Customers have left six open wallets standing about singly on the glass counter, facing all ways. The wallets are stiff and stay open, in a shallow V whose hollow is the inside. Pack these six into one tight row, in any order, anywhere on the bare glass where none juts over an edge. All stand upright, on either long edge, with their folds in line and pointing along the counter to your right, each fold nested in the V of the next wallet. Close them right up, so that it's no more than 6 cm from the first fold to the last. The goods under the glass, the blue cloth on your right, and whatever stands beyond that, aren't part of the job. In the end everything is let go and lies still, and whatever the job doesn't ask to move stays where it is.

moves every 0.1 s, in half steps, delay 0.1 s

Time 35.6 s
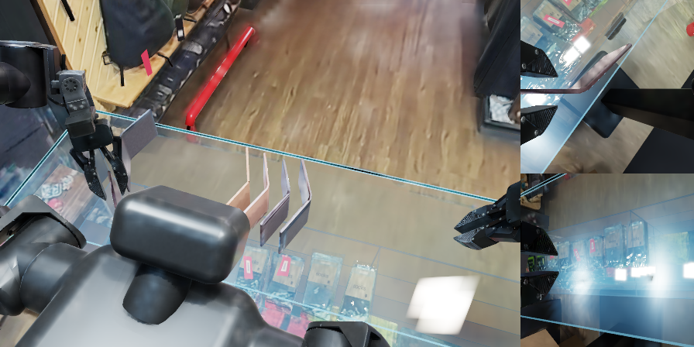C551 R597672351459590515465500406019e581593269 L419692387518587454407500464034e365602360

L503518499
L501506498
Le493510500
Le493510500
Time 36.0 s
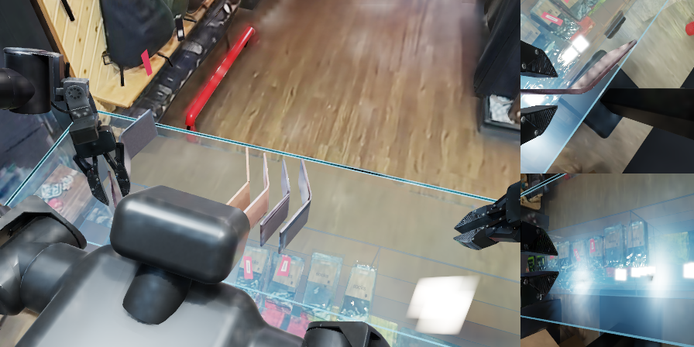C551 R597672351459590515465500406019e581593269 L419695386518587454407500464034e364604361

hold
hold
hold
L500500500500500500466
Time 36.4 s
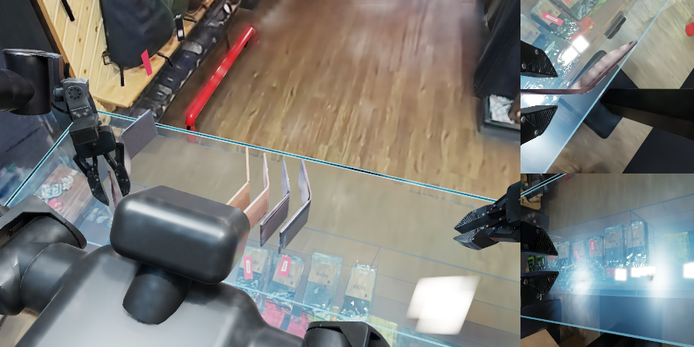C551 R597672351459590515465500406019e581593269 L419695386518587454407500464034e363605361

L500500500500500500466
L500500500500500500476
L500498500500500500494
L500490500500500500495
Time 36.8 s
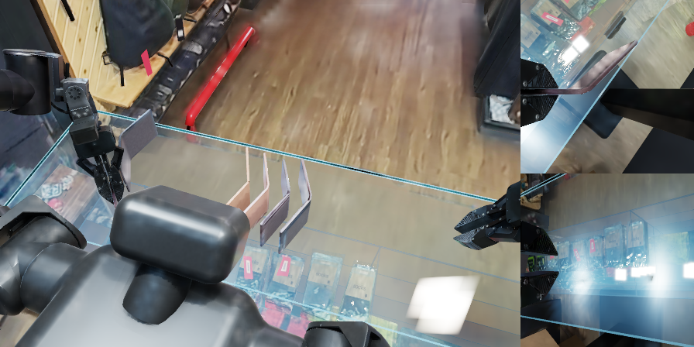C551 R597672351459590515465500406019e581593269 L419695386518587454407500464006e363605361

L502482501500500500495
L504460501500492500495
L506440502500482500495
L516452508502454501495
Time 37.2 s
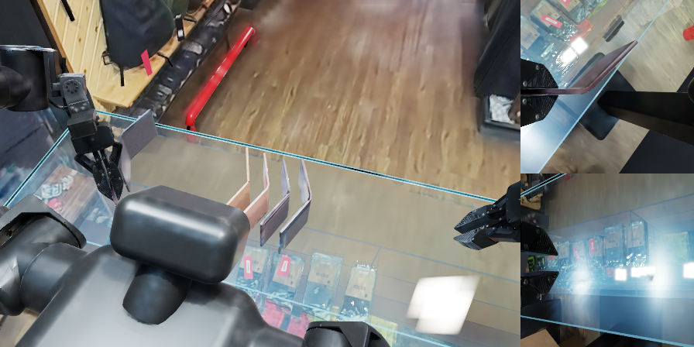C551 R597672351459590515465500406019e581593269 L420690386521586453408500460006e363602358

L528470512503428502495
L529482507503420502495e502440410
L527490506502420504495e508444409
L531492504502420501495
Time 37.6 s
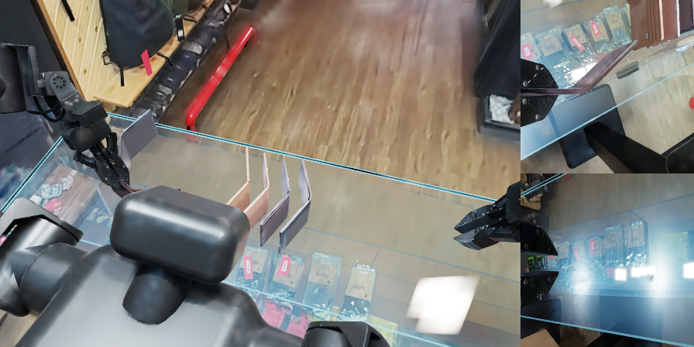C551 R597672351459590515465500406019e581593269 L427685389541586470441500419006e365590344

L528494504502422501495
L528496504501422503495
L531498504501422503496
L534498503501426503496
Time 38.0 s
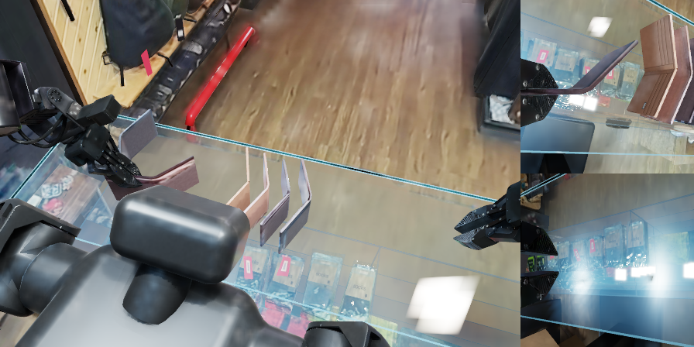C551 R597672351459590515465500406019e581593269 L435684391551586499498500400005e372579329

L537498503499428504496e549466456
L538500504499436504496e546472471
L544498503501444503496
L547502505501448503496
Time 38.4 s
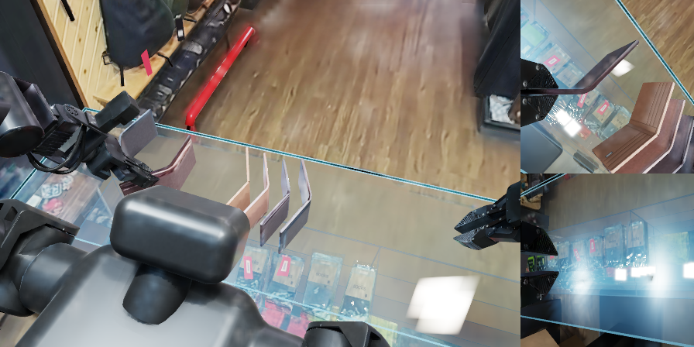C551 R597672351459590515465500406019e581593269 L444683393545586525549499413005e382572322

L552506506499452504496e541482525
L574508508499462504496e536490558
L600506509499470502496
L579532507499486502496
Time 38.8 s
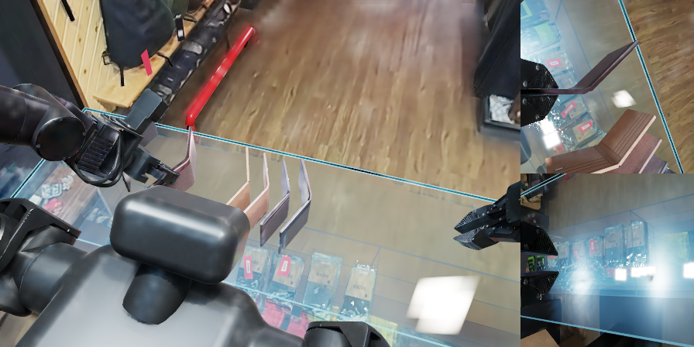C551 R597672351459590515465500406019e581593269 L457683396532586539577500436005e391568328

L549560502e524520612
L518564495e493530601
L511552488494500498496
L500532493
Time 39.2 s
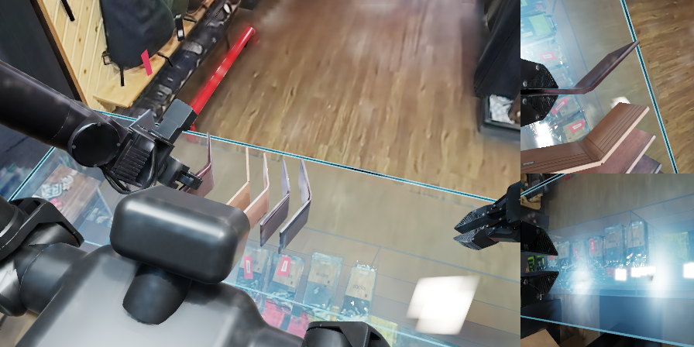C551 R597672351459590515465500406019e581593269 L466692397531586541579501439005e397570344

L496522495
L498510499e488512518
L498504499e487510513
hold
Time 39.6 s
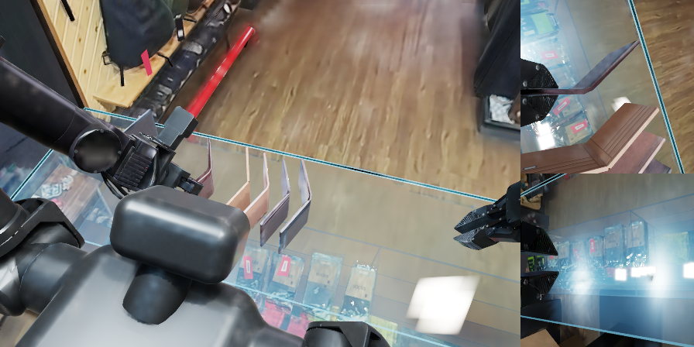C551 R597672351459590515465500406019e581593269 L466695396530587540579501439005e397572349

hold
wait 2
L499498502
L498494499
L495494497
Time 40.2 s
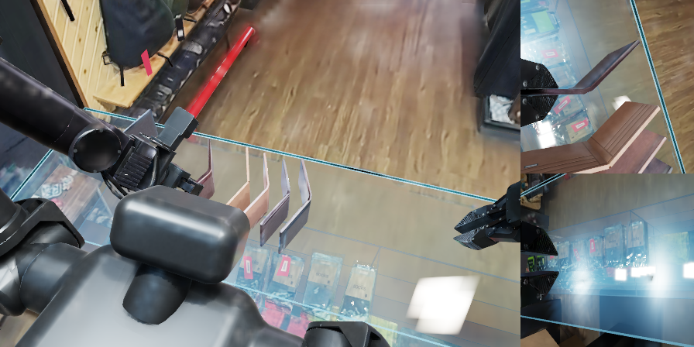C551 R597672351459590515465500406019e581593269 L466695396530587539579500439005e395573350

L494496494e474508499
L493502493e474512507
L499506494
L499506497
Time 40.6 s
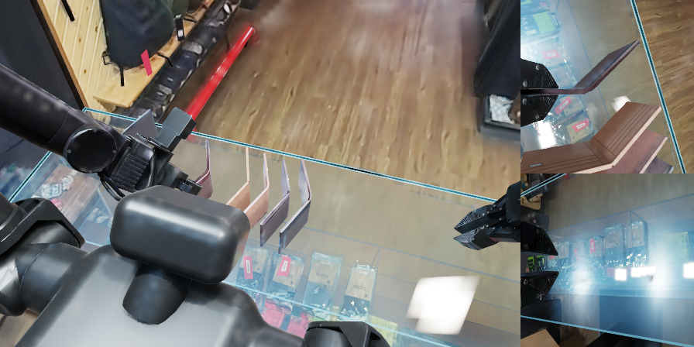C551 R597672351459590515465500406019e581593269 L465695395530587540579501439005e392574349

L498504499
hold
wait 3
L500500500500500500516
L500498500500500500515
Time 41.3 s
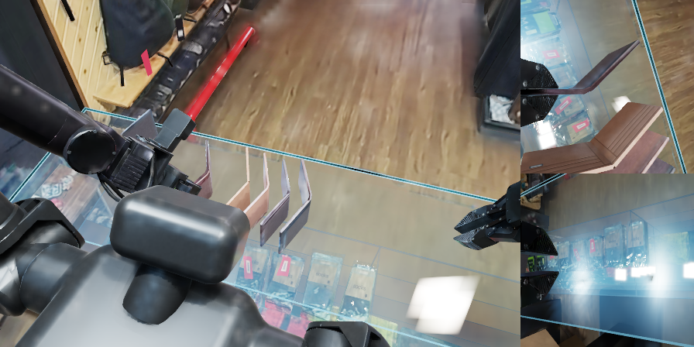C551 R597672351459590515465500406019e581593269 L465695395530587540579501439006e392574350

L500492500500500500513
L501484498500500500505
L502458501e464502471
L502438504e452502456
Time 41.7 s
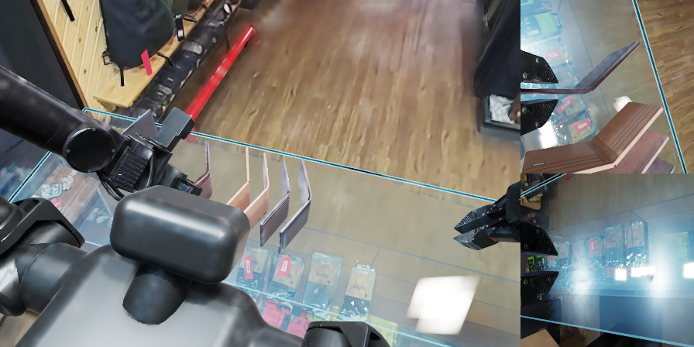C551 R597672351459590515465500406019e581593269 L464694394529587539579501439019e391574347

L484418523501500498500
L461412541499498502500
L426440571496492502500
L400474585492490504500
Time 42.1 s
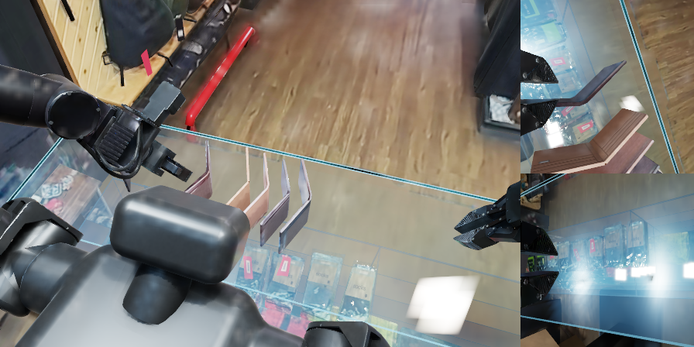C551 R597672351459590515465500406019e581593269 L457681399527589536579501439019e382574338

L387496586488488507500
L387498586487488508500
L388502581487488508500
L388502581487490508500e489526548
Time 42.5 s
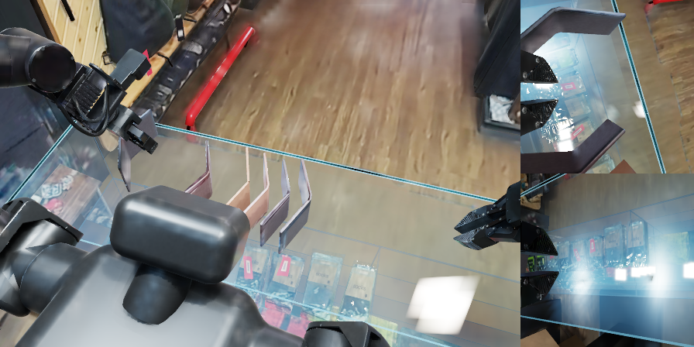C551 R597672351459590515465500406019e581593269 L435679415520593530583501444019e379577341

L403504570488492507500e493526550
L420506562489492505500
L443504542492494504500
L462504528494494501500
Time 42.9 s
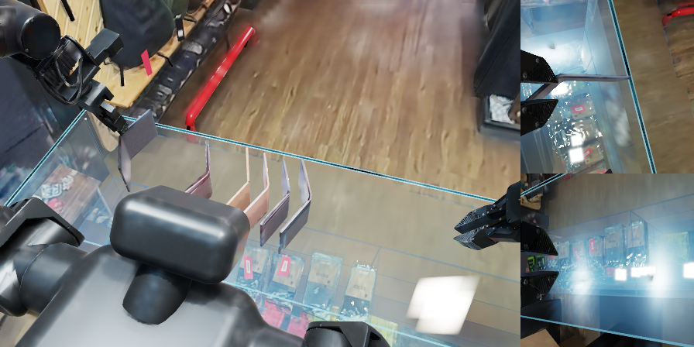C551 R597672351459590515465500406019e581593269 L416679429514596524585501448019e378581349

L483504511
L493502503
hold
hold
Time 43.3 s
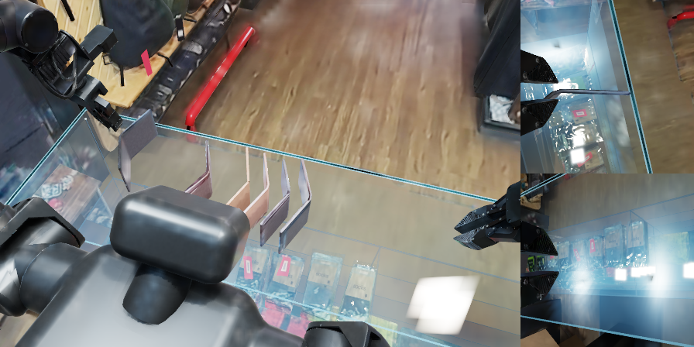C551 R597672351459590515465500406019e581593269 L413679431513596523586500449019e379582351

hold
L512504518499504502515
L523508537499506502515
L529530546499506502511
L530548549500506500500
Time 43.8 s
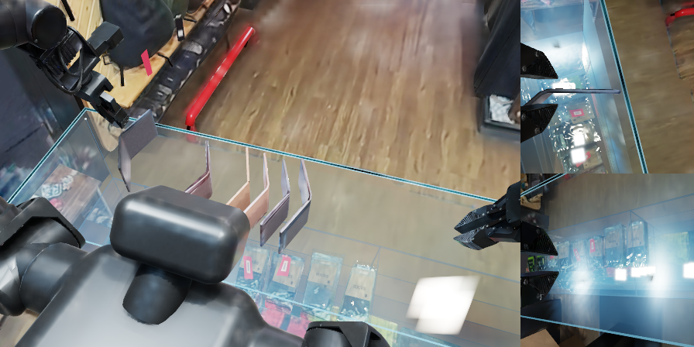C551 R597672351459590515465500406019e581593269 L416680436514596522585500447031e381583356

L519564525
L507568504
L502556494
L501542496
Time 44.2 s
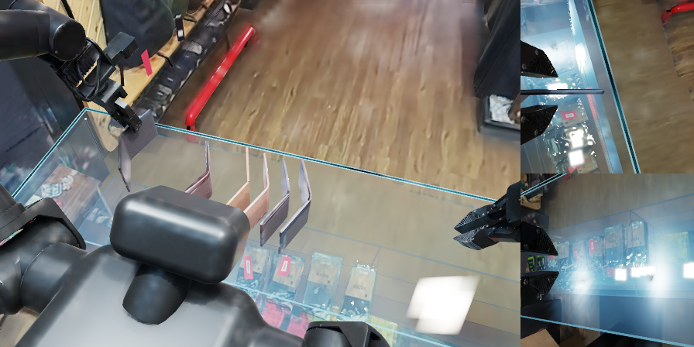C551 R597672351459590515465500406019e581593269 L419691442515596522584500445033e384587364

L499522497
L499510497
hold
hold
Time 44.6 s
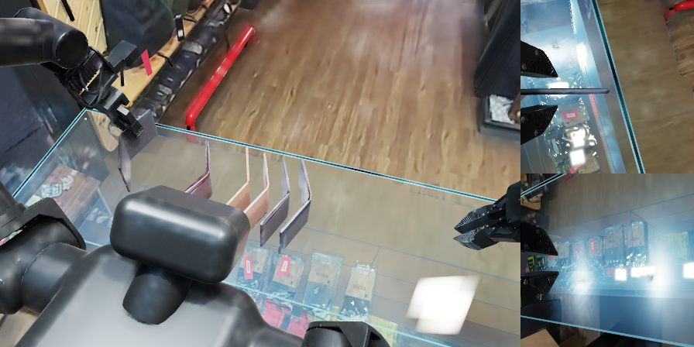C551 R597672351459590515465500406019e581593269 L419695441515597522584500445033e383589365

hold
hold
L500500500502500501467
L500498500500500500467
L501498498500500500476
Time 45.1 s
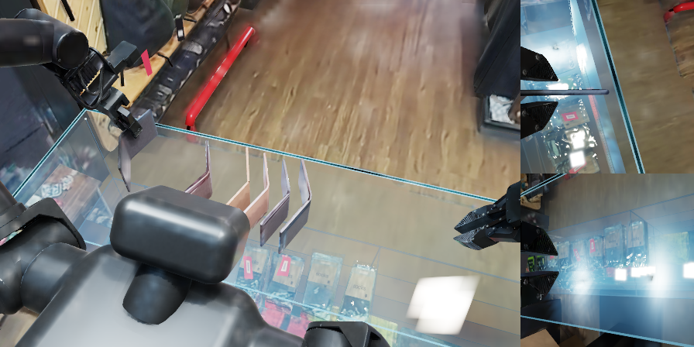C551 R597672351459590515465500406019e581593269 L419696441514597522584500445015e383589365

L500498500500500500494
L503488499
L503476499500500500495
L506448499502508501500
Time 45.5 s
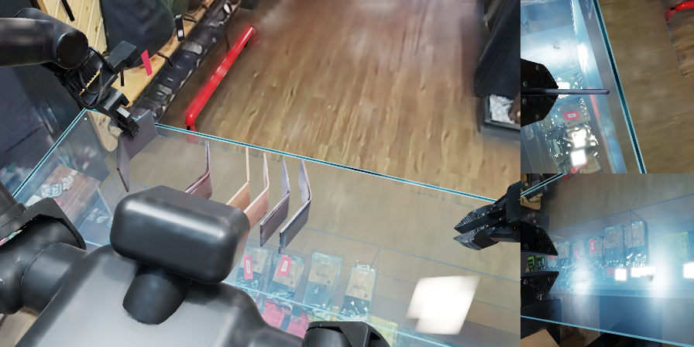C551 R597672351459590515465500406019e581593269 L419695441514597521584500445005e383588365

L511426495500514500496
L530426484503542499495
L548436472503570499496
L562448455499578497496
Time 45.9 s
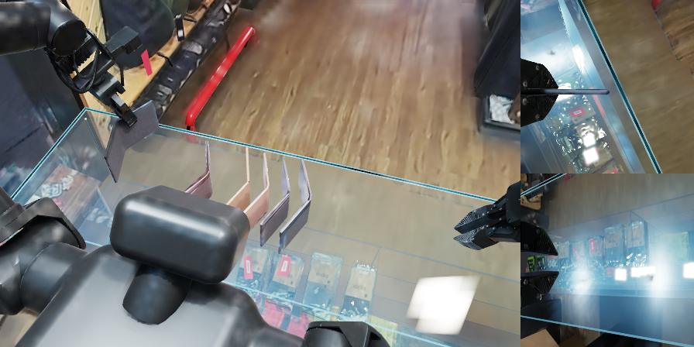C551 R597672351459590515465500406019e581593269 L422683438518597517569501427005e383585361

L562454455502580497496e463512483
L560456453502580497496e465516488
L561458452501580496496
L557458451499580497496
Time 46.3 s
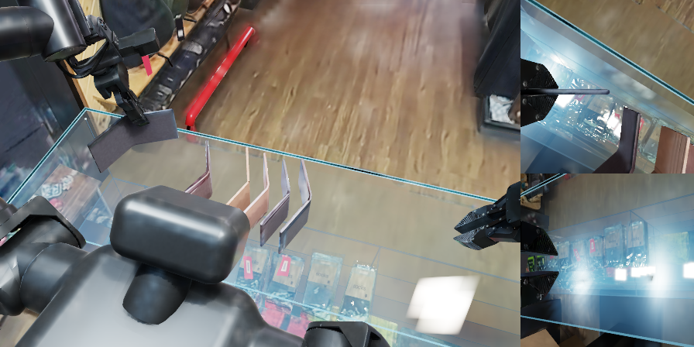C551 R597672351459590515465500406019e581593269 L434674428525597504515500401005e378587358

L554460452500580500496
L554462455500580500496
L553466456500580500496e502524533
L552480458500580500496e507530543
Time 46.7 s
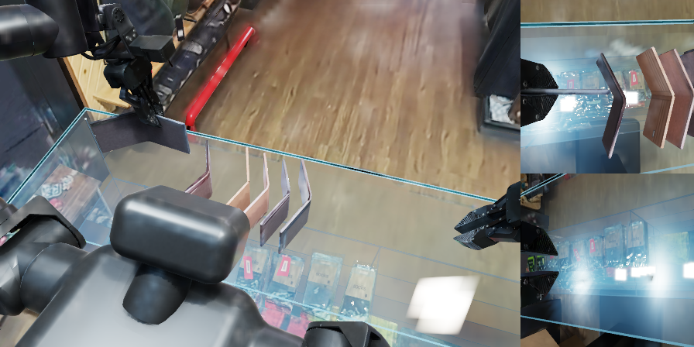C551 R597672351459590515465500406019e581593269 L445665418522597489456500410005e378588360

L556494456498580496496
L553502456498578499496
L552506458499580502496
L553506456499582502496
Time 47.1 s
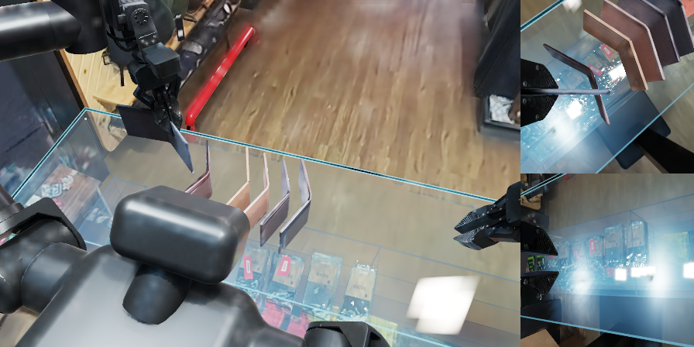C551 R597672351459590515465500406019e581593269 L456663409514597478413501451005e382593369

L555508457499580502496
L555506457499580502496
L555506457499580502496
L554508459499576502496
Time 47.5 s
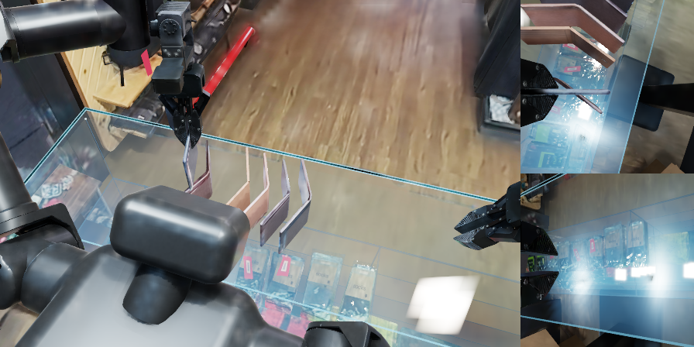C551 R597672351459590515465500406019e581593269 L465663401501597475400501502005e395595377

L553508461499574502496
L544538467499560502496
L538568472499546502496
L518596483499524502496e544528517
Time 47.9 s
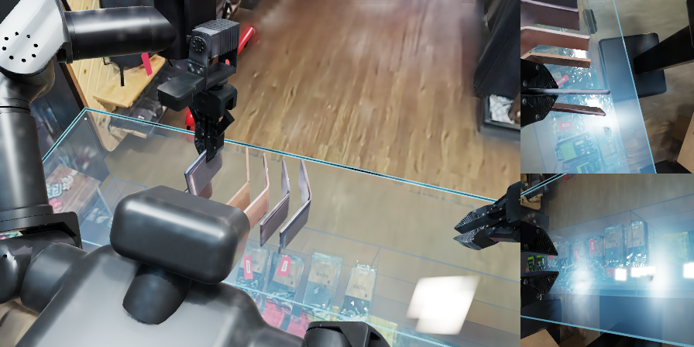C551 R597672351459590515465500406019e581593269 L475667393487597479416500555005e412600384

L508610491497506501496e522532517
L495596497
L497582493
L499558494
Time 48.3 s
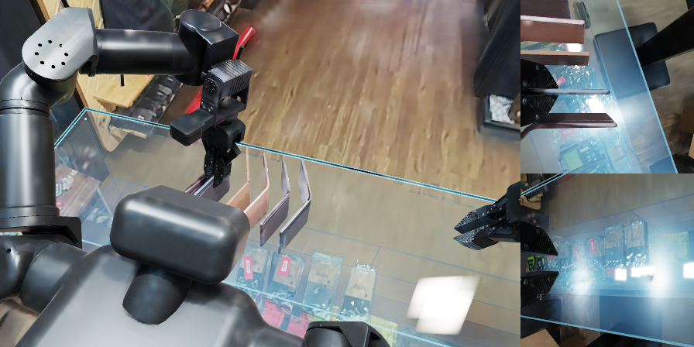C551 R597672351459590515465500406019e581593269 L477687392485597480420500560005e417606388

L499540497
L501524498
L501516498
L501506498
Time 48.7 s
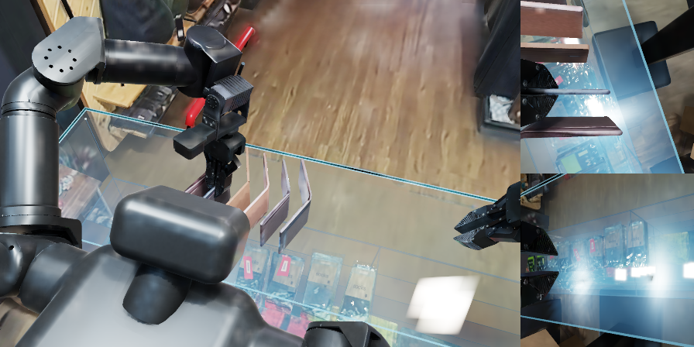C551 R597672351459590515465500406019e581593269 L476695392485597479420500560005e418610390

hold
hold
hold
L502500501500500500516
L502500501500500500516
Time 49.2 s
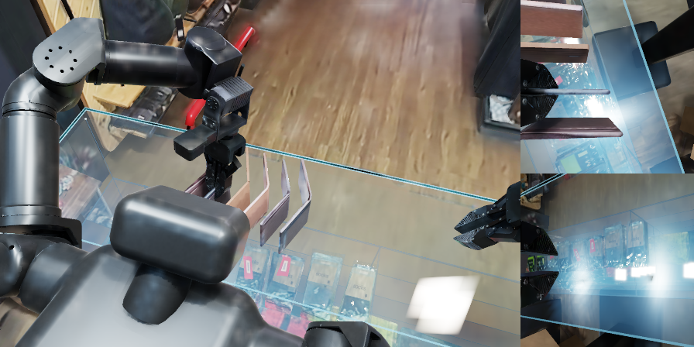C551 R597672351459590515465500406019e581593269 L477695391485597479420500560006e418611390

L500492500500500500513
L500482500500500500505
L499456502
L499436502
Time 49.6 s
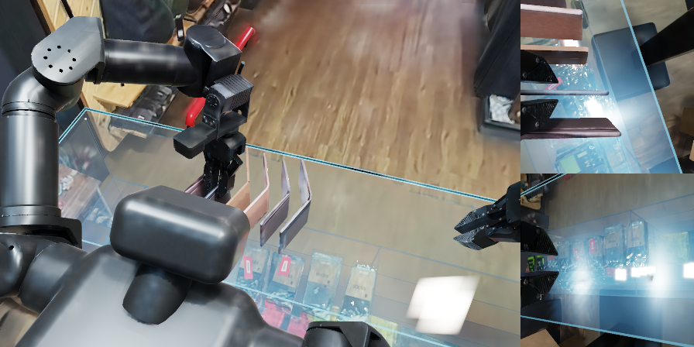C551 R597672351459590515465500406019e581593269 L477693391485596478420501560019e417609389

L492426512501480503500
L483426518497460505500
L469456525492438504500
L462486528491424503500
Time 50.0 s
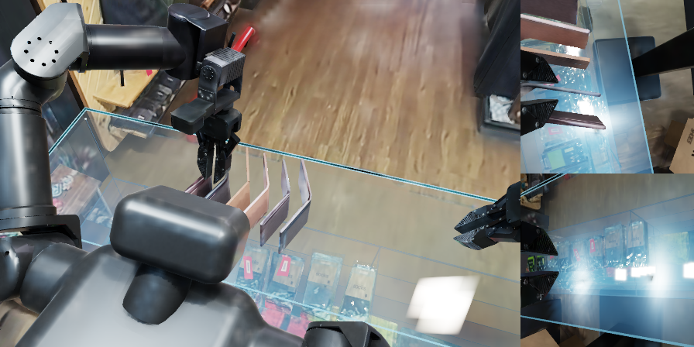C551 R597672351459590515465500406019e581593269 L475680392488595472409501542019e412603386

L457498529488422504500
L458496527487422501500
L461496527487422498500
L461494527488422497500e401508465
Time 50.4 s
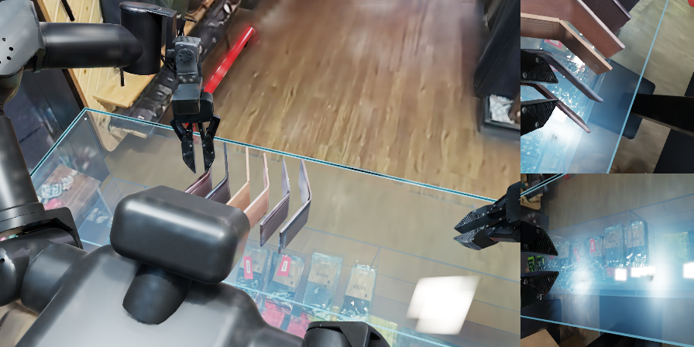C551 R597672351459590515465500406019e581593269 L468679398506592461401500485019e396600381

L461494527487422494500e395516459
L464494522488422489500
L463494523491422489500
L464490524492424487500
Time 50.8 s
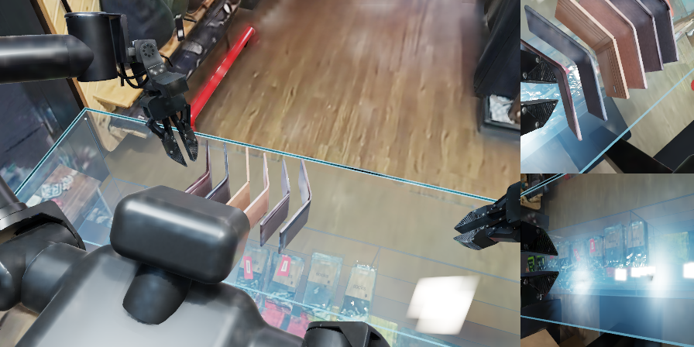C551 R597672351459590515465500406019e581593269 L460680403533587464426499433019e377603373

L468490522493434488500
L473490518498442489500e425554450
L484490513498460492500e444550465
L495486504499476490500
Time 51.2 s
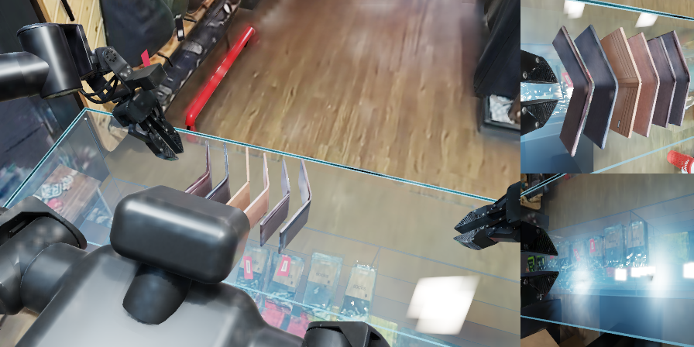C551 R597672351459590515465500406019e581593269 L454680408550584479462499407019e362609362

L498492503501488496500
L501494498
hold
hold
